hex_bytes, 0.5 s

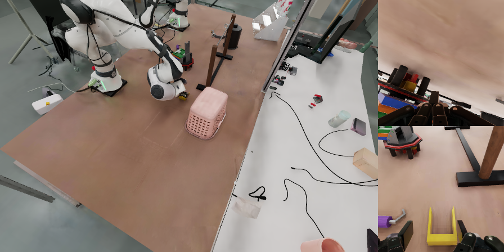R -5 810 854, 32 64 70, 91 0 -42, 70. L -88 823 1329, 83 51 -25, 8 33 94, 0. Camera 871, 5 81 58, 100 -6 0

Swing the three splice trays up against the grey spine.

7FB7F980580080080035C86D7B983699577DC32FFF
